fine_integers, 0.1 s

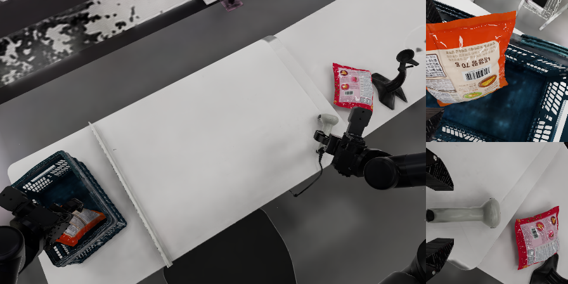R 291 -505 120, 34 -42 -84, -78 -62 -1, 65. L 502 362 145, 8 15 -99, 47 -88 -9, 95. Camera 225 17 1068, 27 -17 -95, -54 -84 0
29092,-50510,12048,25223,-12229,7456,6549,50235,36181,14549,-29237,-7224,-1748,9480

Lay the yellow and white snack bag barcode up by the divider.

29099,-50516,12058,25220,-12219,7459,6651,50636,35964,13998,-29198,-7215,-1753,9449
